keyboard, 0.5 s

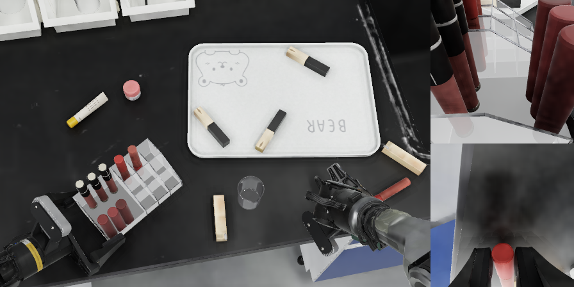R 274 947 304, 45 85 27, -49 -2 87, 15. L -210 942 280, 68 41 60, 66 -1 -75, 93. Camera 968, 0 91 41, 100 0 0

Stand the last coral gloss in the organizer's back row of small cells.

R> x15 L> x10
